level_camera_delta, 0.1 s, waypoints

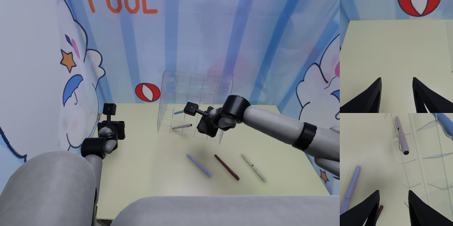R 134 535 437, -20 90 39, 46 -27 85, 35. L -223 562 473, 4 55 83, 100 0 -4, 39. Base. Camera 701, 0 72 70, 100 0 0

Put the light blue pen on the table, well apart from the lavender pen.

R484480560497489479501 L500501500499500501501 B500500500
